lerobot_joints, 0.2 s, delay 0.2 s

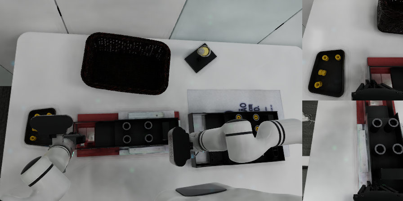R joints 54 112 -150 -101 -133 -77 184, 171 17 58, -1 23 -97, 100 2 0, 3. L joints 8 -65 -46 -115 -28 46 129, 212 356 46, 33 1 -95, 2 -100 0, 3. Camera 148 208 858, 22 -14 -97, -4 -99 14
{"right_j1.pos": 53.8, "right_j2.pos": 112.1, "right_j3.pos": -149.6, "right_j4.pos": -101.4, "right_j5.pos": -133.4, "right_j6.pos": -77.4, "right_j7.pos": 184.3, "right_grip.pos": 5, "left_j1.pos": 7.6, "left_j2.pos": -64.7, "left_j3.pos": -46.0, "left_j4.pos": -114.8, "left_j5.pos": -27.7, "left_j6.pos": 45.5, "left_j7.pos": 128.9, "left_grip.pos": 5}

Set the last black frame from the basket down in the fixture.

{"right_j1.pos": 54.1, "right_j2.pos": 112.4, "right_j3.pos": -151.3, "right_j4.pos": -99.6, "right_j5.pos": -133.7, "right_j6.pos": -75.1, "right_j7.pos": 184.5, "right_grip.pos": 0, "left_j1.pos": 7.6, "left_j2.pos": -65.9, "left_j3.pos": -45.5, "left_j4.pos": -112.7, "left_j5.pos": -27.2, "left_j6.pos": 44.5, "left_j7.pos": 129.5, "left_grip.pos": 0}
